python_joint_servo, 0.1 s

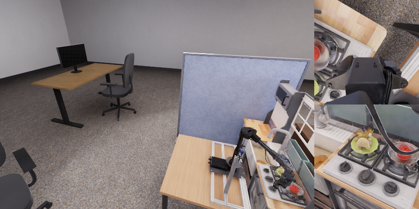R joints -35 0 21 0 67 26, 236 -159 120, 2 -1 -100, -87 -50 -1, 49. Camera -249 -997 997, -31 84 -46, 94 34 0
arm.servo_j([-0.608, 0.002, 0.370, 0.004, 1.177, 0.448])
arm.gripper.move(0.049)

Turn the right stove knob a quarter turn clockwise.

arm.servo_j([-0.600, -0.016, 0.371, 0.013, 1.194, 0.421])
arm.gripper.move(0.050)
